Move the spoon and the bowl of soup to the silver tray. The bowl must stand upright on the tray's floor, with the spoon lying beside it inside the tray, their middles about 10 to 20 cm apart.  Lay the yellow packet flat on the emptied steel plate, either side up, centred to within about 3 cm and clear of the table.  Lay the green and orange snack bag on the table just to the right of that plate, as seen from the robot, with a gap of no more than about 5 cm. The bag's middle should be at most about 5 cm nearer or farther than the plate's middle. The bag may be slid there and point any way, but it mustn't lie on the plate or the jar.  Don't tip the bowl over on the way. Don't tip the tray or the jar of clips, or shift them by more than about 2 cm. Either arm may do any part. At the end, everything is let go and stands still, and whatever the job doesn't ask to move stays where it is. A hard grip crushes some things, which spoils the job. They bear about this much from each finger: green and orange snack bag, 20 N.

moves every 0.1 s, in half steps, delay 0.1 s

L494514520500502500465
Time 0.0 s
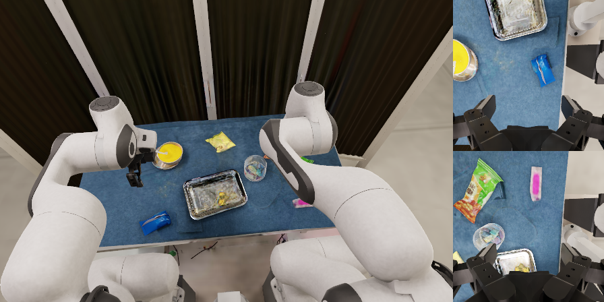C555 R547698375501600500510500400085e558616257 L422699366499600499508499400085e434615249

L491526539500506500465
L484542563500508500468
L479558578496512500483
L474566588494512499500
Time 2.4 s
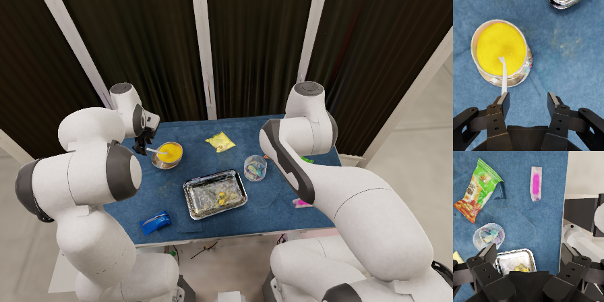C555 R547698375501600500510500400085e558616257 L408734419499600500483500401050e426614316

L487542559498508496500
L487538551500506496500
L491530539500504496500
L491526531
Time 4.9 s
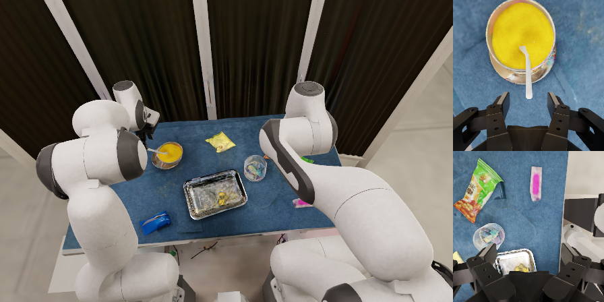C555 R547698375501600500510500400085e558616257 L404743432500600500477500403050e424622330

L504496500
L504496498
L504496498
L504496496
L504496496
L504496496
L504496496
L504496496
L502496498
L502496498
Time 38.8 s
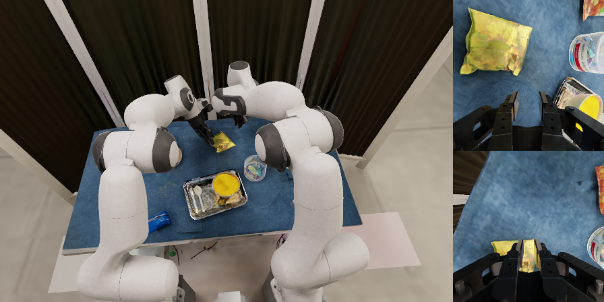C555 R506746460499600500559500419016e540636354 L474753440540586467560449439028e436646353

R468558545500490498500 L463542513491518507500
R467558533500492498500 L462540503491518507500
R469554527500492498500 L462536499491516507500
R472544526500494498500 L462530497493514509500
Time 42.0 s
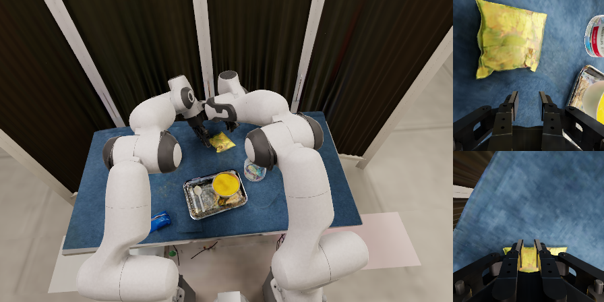C555 R497762465500600499563499422016e535651363 L469760442533585459554448434028e435658359

R500534498 L513534507500500500480
R500538498500498502500 L515538509500500500483
R500542498 L511542509
R500536498 L507540511
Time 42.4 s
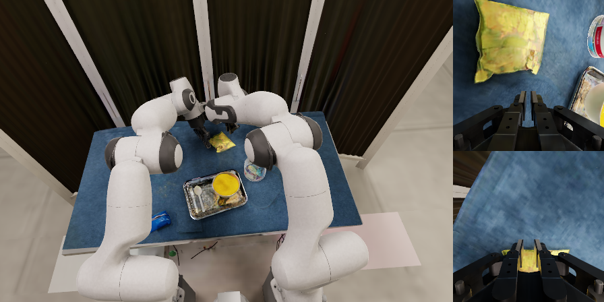C555 R497766465500600499563499422016e535652364 L470764442533585458554447435008e436660360

R502530500 L503534510
R502520500 L501524510
R502512502 L501516510
R502508502 L501512510
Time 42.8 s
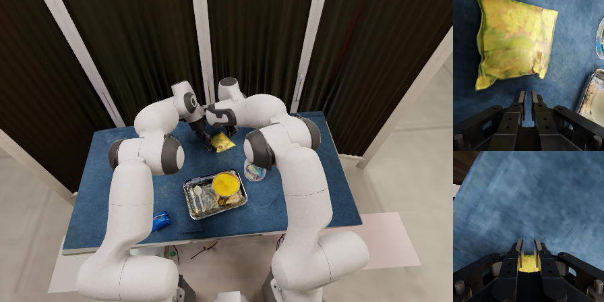C555 R497770465500600499563499422016e534655365 L470769442533584458554446435008e436664361

R502506502 L501510508
R502506502 L501510508
R502508502 L501512508
R502508502 L501514508
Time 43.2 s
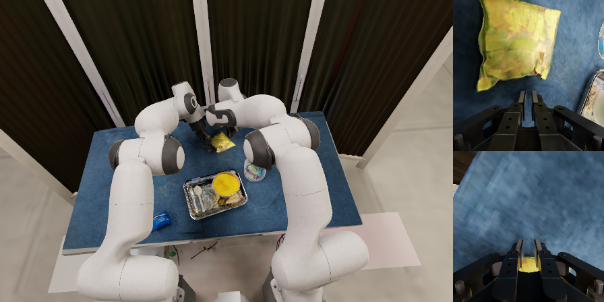C555 R497771465500600499563499422016e534655365 L470770442533584458554446435008e436665362

R502510502 L501514508
R502510502 L501514508
R502510502 L501514508
R502510502 L501514508
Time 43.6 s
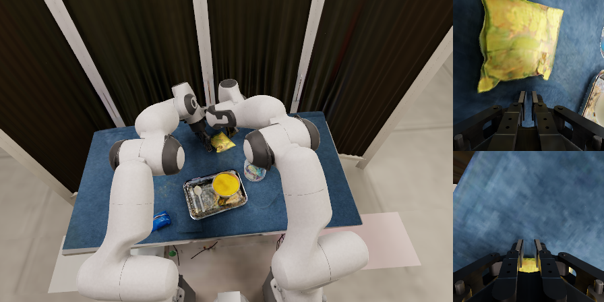C555 R497772465500600499563499422016e534656366 L470771442533584458554446435008e436665362

R502510502 L501514508
R502510502 L501514508
R502510502 L501514508
R502510502 L503514508
R502510502 L503514506
R502510500 L503512506
R502510500 L504510504
R502510500 L504508504
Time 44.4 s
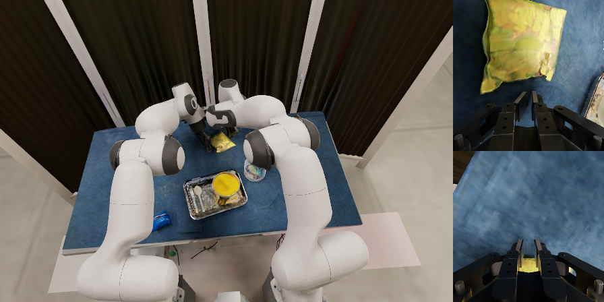C555 R497772465500600499563500422016e534656366 L470772443533585458554447435008e436665362

R502510500 L504506504
R502510500 L504504504
R502510500 L504504504
R502510500 L504504504
R502510500 L504504504
R502510500 L504504504
R502510500 L504504504
R502510500 L504504504
R502510500
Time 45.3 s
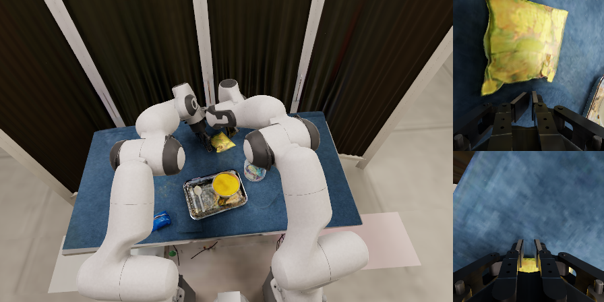C555 R497772465500600499563500422016e534656366 L470772443533585459555448435008e436666362

R502510500
R502510500
R502510500
R502510500
R502510500
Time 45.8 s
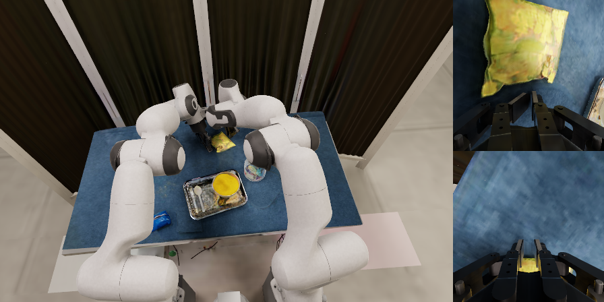C555 R497772465500600499563500422016e534656366 L471772443533585459554448434008e436666362

R502504500 L502498502
R500498500 L502494502
R498498498 L504494502
R496498496 L506496503
R495498493 L508496503
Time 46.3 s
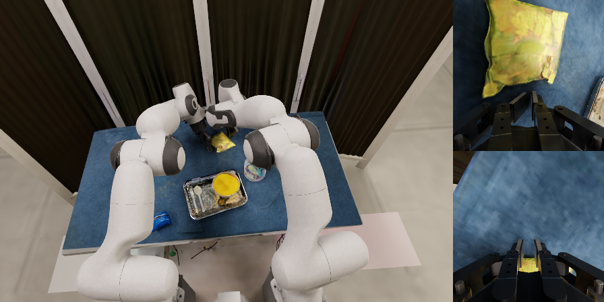C555 R497772465500600499563500422016e534656366 L471772444533585460554448434008e436666362

R493498493 L508498503
R491498491 L510498503
R489498489 L510498501
R487498487 L510498501
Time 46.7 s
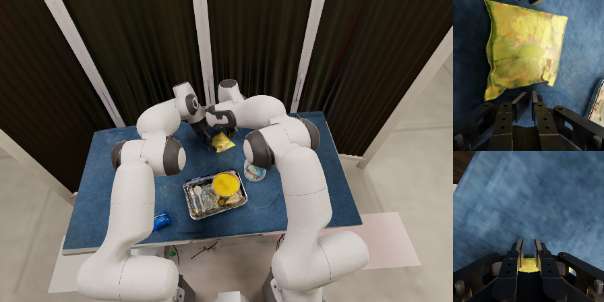C555 R497772465500600499563500422016e534656366 L471772445533586460554449433008e437667362

R485498485 L510498501
R483498482 L510498501
R482498480 L510496501
R482498478 L512496499
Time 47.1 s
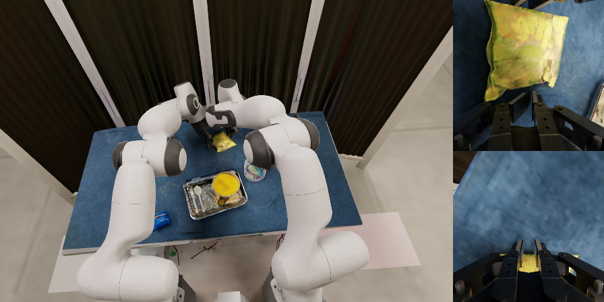C555 R496772465500600500563500423016e534656366 L472772446533586461553449433008e437668362

R480498478 L512494501
R480498476 L512494501
R478498474 L514494501
R478498474 L512494499
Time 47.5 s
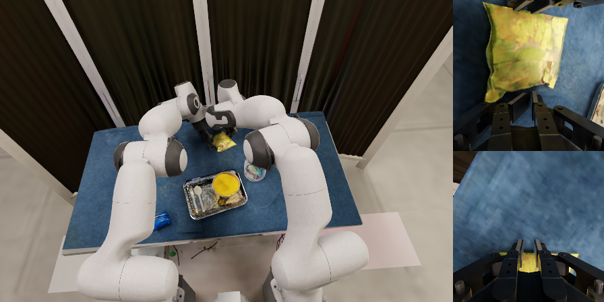C555 R496772465500600500564500423016e534656366 L473772446533586460553449432008e437669363

R478496474 L512492499
R478496474 L512490499
R478494474 L512486499
R478492474 L512484499
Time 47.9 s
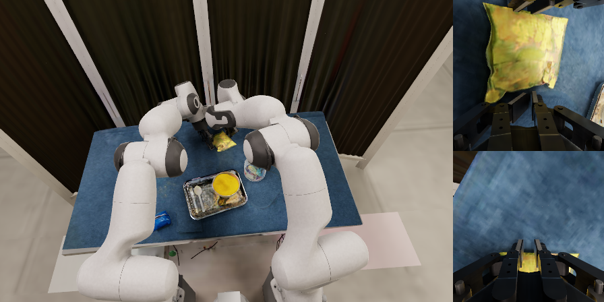C555 R496772465500600500564500423016e534656366 L473772446533586460553448433008e437670363

R478492474 L512480499
R478488474 L512474499
R478484474 L512470499
R480468474498504502500 L512454499498498500500
R480454472496504504500 L510438499500500498500
R483436470489512511500 L508422499505506490500
R483420466484516519500 L504408498510512483500
R470416457478522526500 L489406493512518475500
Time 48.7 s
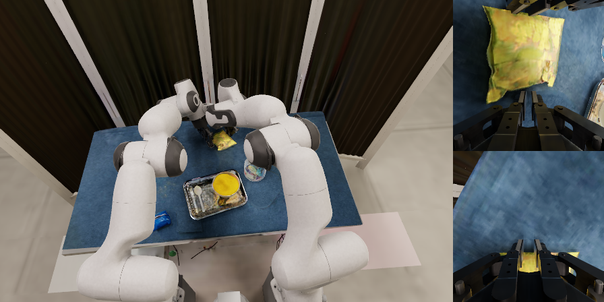C555 R496769466498600500561502421016e535655365 L473768448533586462550450430008e436668362

R454418448475526530500 L473410488513522471500
R429434440475528532500 L448432479511524469500
R407452434475530532500 L432452474511526467500
R396464431480526524500 L423468467507524470500
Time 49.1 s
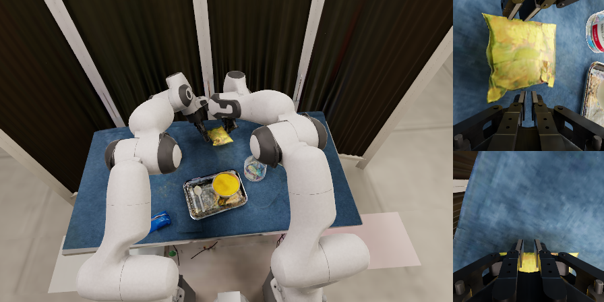C555 R491763464483598494550503413016e538653365 L465760450538586465534452419008e432663361

R394472432482522519500 L423474463502520476500
R396476433487518511500 L427474459497514484500
R397480437489514507500 L431470460495512490500
R397482439493514505500 L431468458495510493500
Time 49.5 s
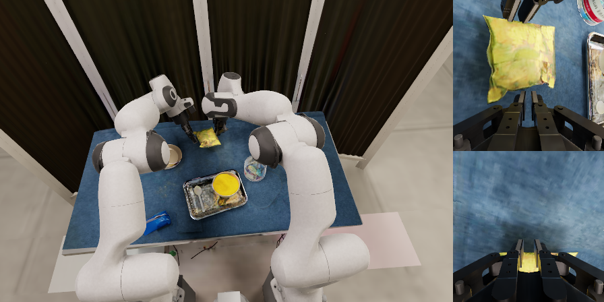C555 R478762459477597491541501409016e536652364 L451761447542583463522451416008e424661360

R393482438493512505500 L429468458496510496500
R391482436493512505500 L428468455496510498500
R391484434493512505500 L428468453496512498500
R394484432493512505500 L428468453496512498500
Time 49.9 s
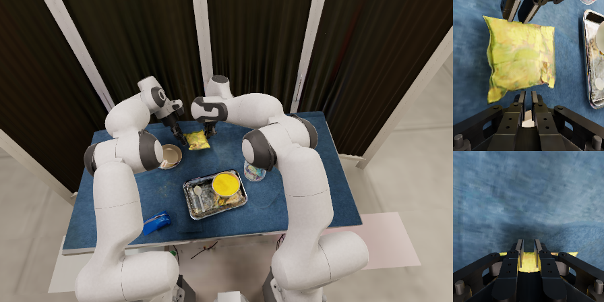C555 R466762455477597492537501407016e531652363 L438761444540583461518451415008e420661360

R394486432493512505500 L430470452496510498500
R396486433493512505500 L432470450496510498500
R396486431495512506500 L432470450496510498500
R396486431495512506500 L432470448496510498500
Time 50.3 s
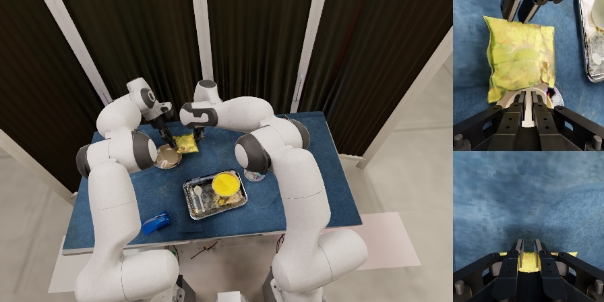C555 R455762450476597493532501405016e526653361 L426761441538583459514451414008e416659359

R398486429495512506500 L434468446496510496500
R423486439493510505500 L460468454494508495500
R431486442494510503500 L468468455494506495500
R438486446494508503500 L476470458496506496500
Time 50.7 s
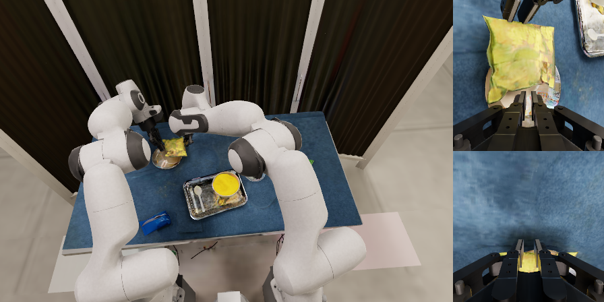C555 R442762444475597494528501404016e521653359 L414761436536583457509451413008e412658357

R442486449496508504500 L479470460496506498500
R446490451496506504500 L481474462496504498500
R452492456496506504500 L485478463496504498500
R458494458496506504500 L491480465496502496500
